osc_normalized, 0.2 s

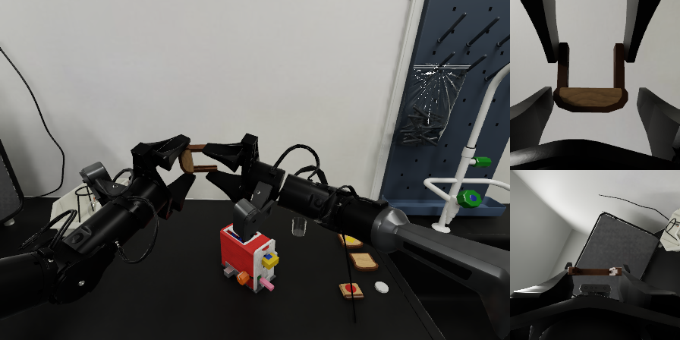R 395 58 375, 31 92 23, 44 7 -89, 61. L 400 109 377, 84 -40 36, 42 7 -90, 85. Camera -1 -16 531, 92 0 -39, 0 -100 0

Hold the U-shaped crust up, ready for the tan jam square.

[0.000, 0.000, 0.000, 0.000, 0.000, 0.000, 0.54, 0.002, -0.005, -0.003, 0.000, 0.000, 0.000, -0.99]
